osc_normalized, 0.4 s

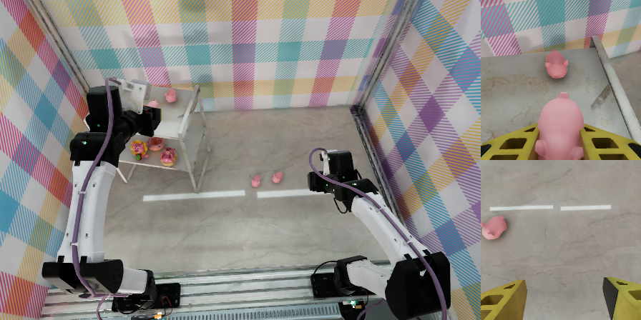R 307 -274 150, 63 0 -78, 1 -100 0, 57. L 399 237 409, 84 -28 -47, -32 -95 -1, 21. Camera -161 28 977, 56 -3 -83, -6 -100 0

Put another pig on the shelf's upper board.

[0.000, 0.000, 0.000, 0.000, 0.000, 0.000, -0.26, 0.293, 0.036, -0.211, 0.021, 0.083, 0.072, 0.77]
